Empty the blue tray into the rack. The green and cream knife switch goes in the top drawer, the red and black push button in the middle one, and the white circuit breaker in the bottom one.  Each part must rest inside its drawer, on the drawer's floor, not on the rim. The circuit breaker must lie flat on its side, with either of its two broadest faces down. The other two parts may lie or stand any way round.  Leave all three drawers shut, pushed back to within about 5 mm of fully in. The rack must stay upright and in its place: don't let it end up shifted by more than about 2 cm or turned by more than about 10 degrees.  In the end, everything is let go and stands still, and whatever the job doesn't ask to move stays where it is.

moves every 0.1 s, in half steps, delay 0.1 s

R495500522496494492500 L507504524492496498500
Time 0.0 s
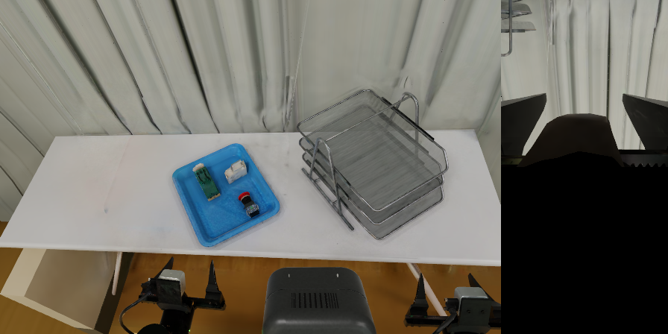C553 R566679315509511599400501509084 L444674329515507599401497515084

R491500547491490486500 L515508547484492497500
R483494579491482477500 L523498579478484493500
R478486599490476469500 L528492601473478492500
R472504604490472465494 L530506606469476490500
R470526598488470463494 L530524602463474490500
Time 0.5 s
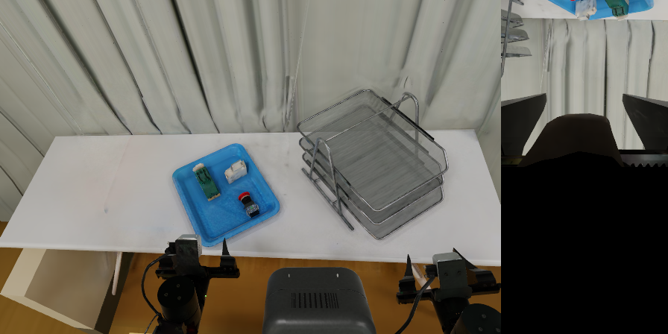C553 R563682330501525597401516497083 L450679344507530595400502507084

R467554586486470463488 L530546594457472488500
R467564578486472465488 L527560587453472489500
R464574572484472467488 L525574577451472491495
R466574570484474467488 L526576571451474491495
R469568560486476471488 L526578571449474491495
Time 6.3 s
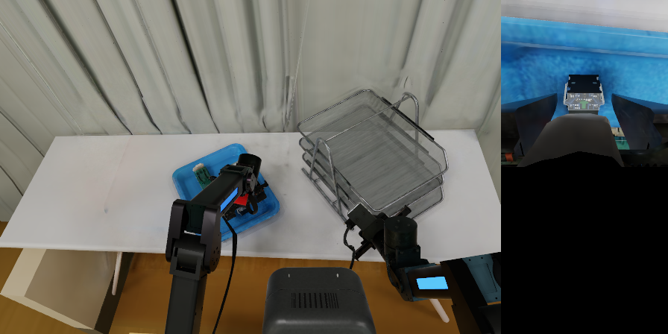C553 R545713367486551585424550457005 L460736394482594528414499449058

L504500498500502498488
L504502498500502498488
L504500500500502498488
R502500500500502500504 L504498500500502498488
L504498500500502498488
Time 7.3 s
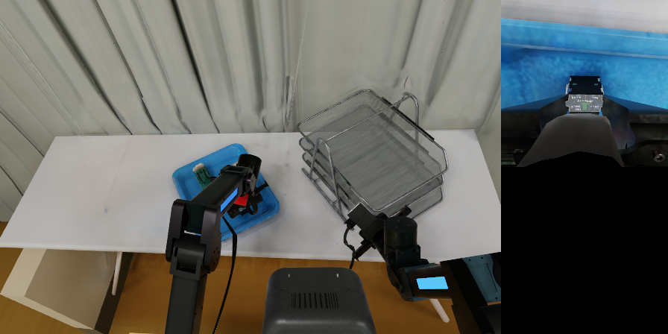C553 R545713367486551585424549458004 L460736394482594528414499449034

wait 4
R511502481 L502476498
R518502463 L500454496
R529502444 L493426486
R534504434 L491412481
R536504430 L491422477
R536502430 L490438475
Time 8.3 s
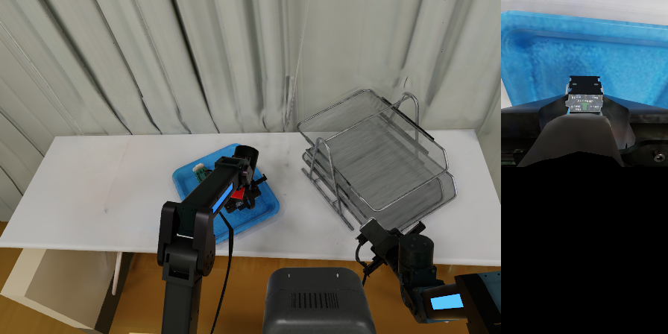C553 R551713355487551585423549459004 L460723391485595529414501450034

R530502438 L491458479
R525502448 L493468486
R518500465 L494482494
R513500475 L496492496
R507500488 L496496498
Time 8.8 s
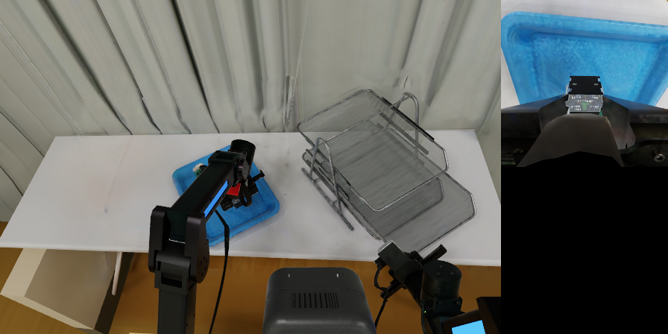C553 R557714343487551585423549459004 L459716388484595528414501450034

R504498496 L496496500
L496494500
L496494500
L496494500
L496494502
L496494502
L496496502
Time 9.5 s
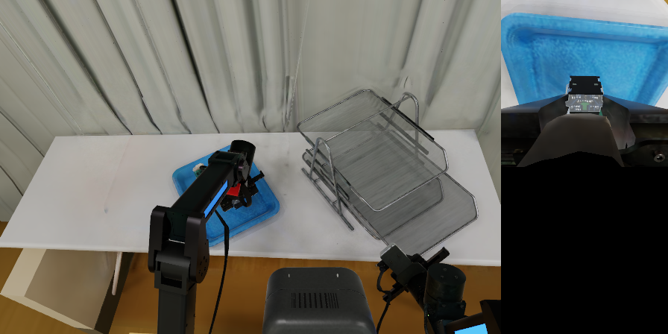C553 R557714341486551585423549458004 L459716388484595528414500450034

L496496502
L496496500
L496496502
L498496502
hold
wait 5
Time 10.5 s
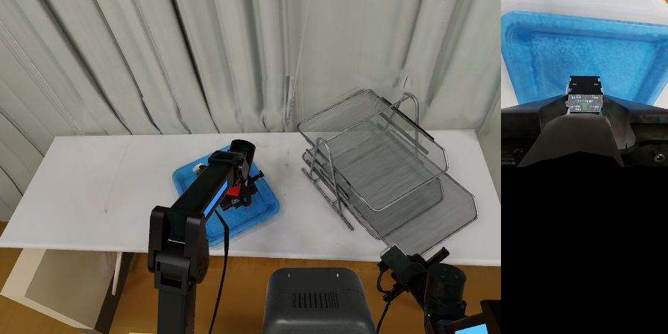C553 R557714341486551585423549458004 L459715388483595528414500449034

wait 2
L527506488
L555510477500502500500
L570514470
L570512470500504500500
L562512472
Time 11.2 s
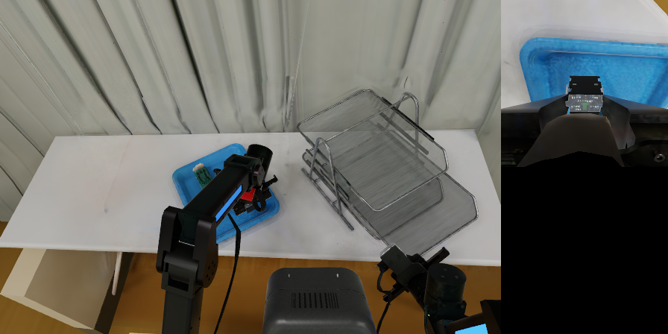C553 R557714341486551585424549458004 L469717384484595528412499452034

L560514472
L562516472500500500500
L562520470
L562520470498502502500
L562520470
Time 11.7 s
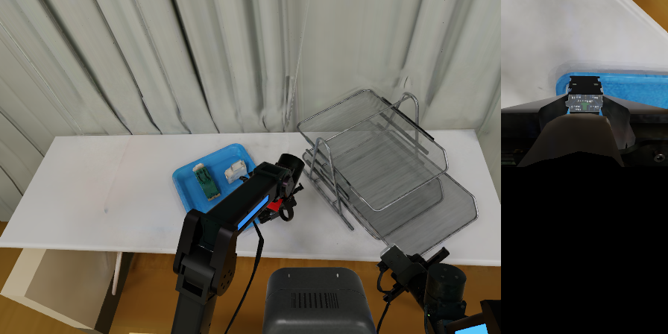C553 R557714341486551585424549458004 L485718377484594530411500454034

L562520470
L558522471498500502500
L545536475
L531548484
L519548491
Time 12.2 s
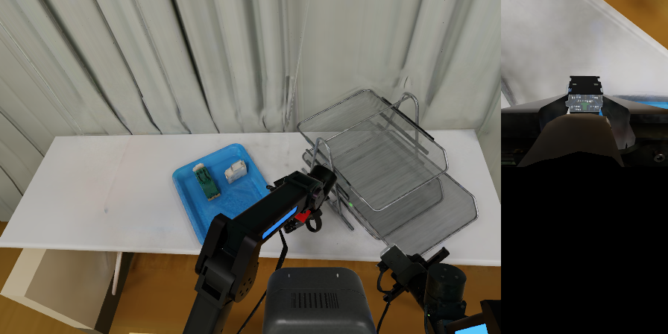C553 R557714341486551585424549458004 L500723371485594530411500455034

L510542497
L502534502
L496532502
L494530500
L492530498
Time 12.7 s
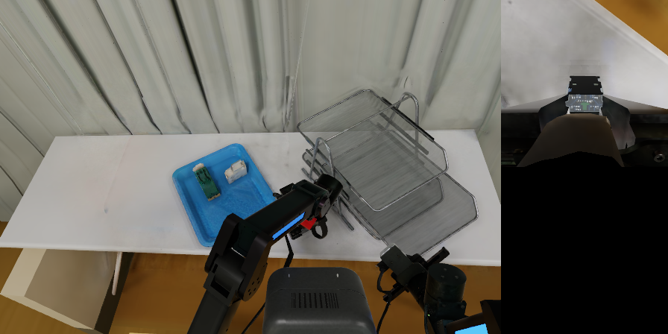C553 R557714341486551585424549458004 L502730371485594530411500455034

L492524498
L492524498
L492526498
L492528496
L490522497
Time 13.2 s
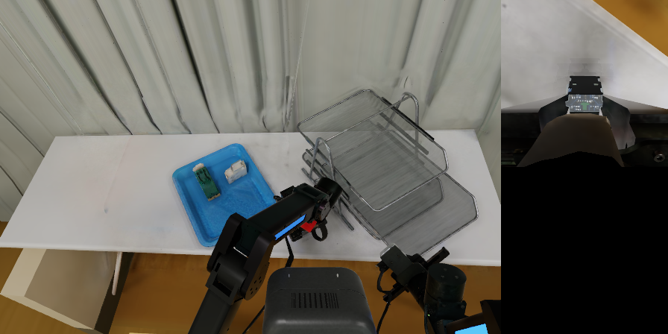C553 R557714341486551585424549458004 L503734371485594530411500455034

L492514496498500502526
L492512498498500502526
L492510496498500502517
L492510496
L492510496
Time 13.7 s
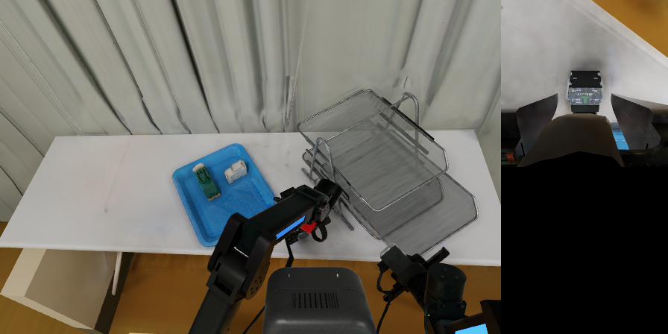C553 R557714341486551585424549458004 L502735371485594530411500455059

L492510496
L492510496
L492510496
L492510496
L492510496
L494508496
L494508496
L494508496
L496506496
L498506498
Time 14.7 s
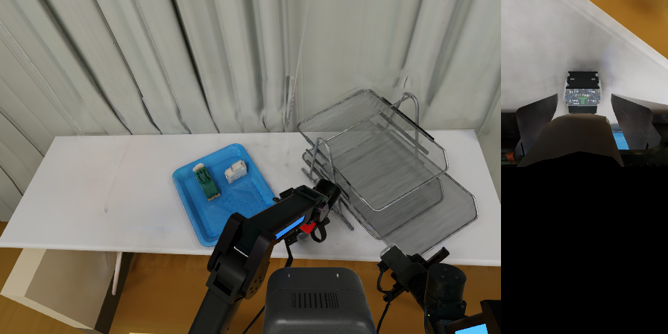C553 R557714341486551585424549458004 L502736371484594530411500454059

hold
hold
hold
hold
L502480496
L504460492
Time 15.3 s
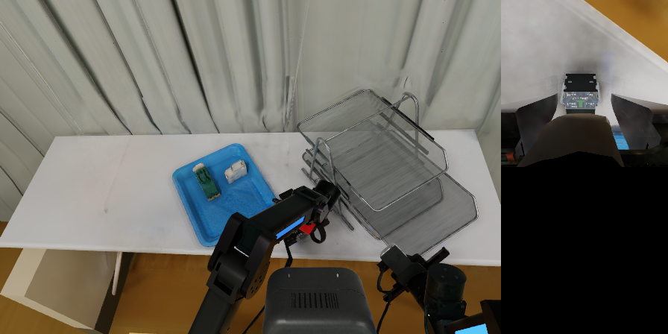C553 R557714341486551585424549458004 L501736371484594529411499454059

R500500500500500500524 L502428492502506502500
R500500500500500500524 L500404494504512502500
R494502498498498502516 L473418520504530508507
R488512493494494504500 L448444541507546514507
R489514491492496504500 L429468556507556518510
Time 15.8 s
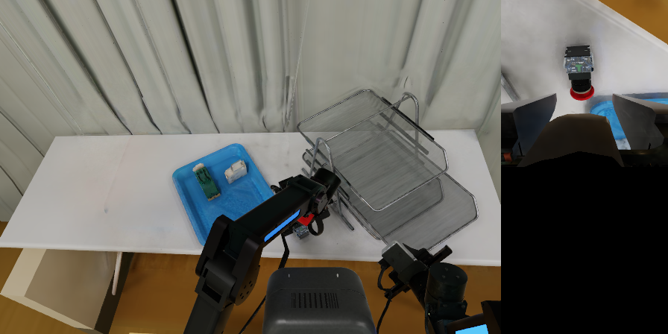C553 R559712343489548587424552461027 L499721372485593533406497465063

R489512491494496504500 L432470562509560518506
R479490485494496504500 L444468565511562515508
R467468480494496504500 L448470565509562514505
R453464479488496507505 L448474565509562514506
R447472479480498507505 L448476565509564514500
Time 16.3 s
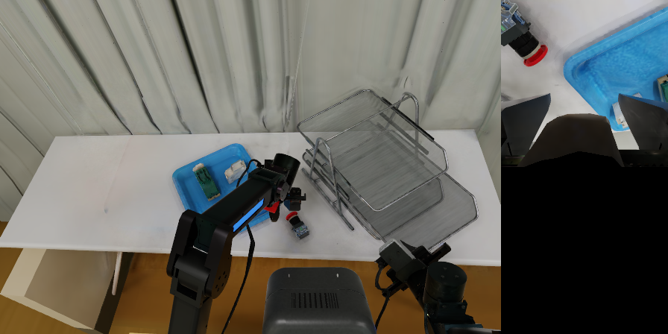C553 R555705342488546588424553462028 L481716386489589543401484507076

R424492502469500516519 L450480567511564513500
R405514524459500522517 L452482569511564513500
R396530532455502527523 L454486571511564513500
R396534532455504527515 L456492573509564514500
R400542534457504525515 L458498573509566514500
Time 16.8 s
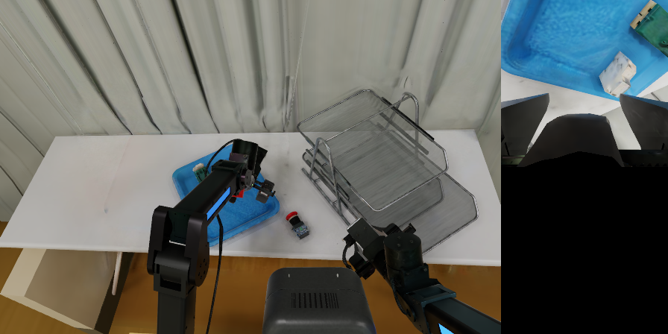C553 R536701349480560577419534452056 L465714402499586551417471547078

R404552536459502522508 L458498571509566514500
R410564537463502520505 L465498560509558510500
R410568537467500520500 L473498548506550508500
R422562529473500516500 L488498533504538504500
R433554522475500514500 L497498522502530502500
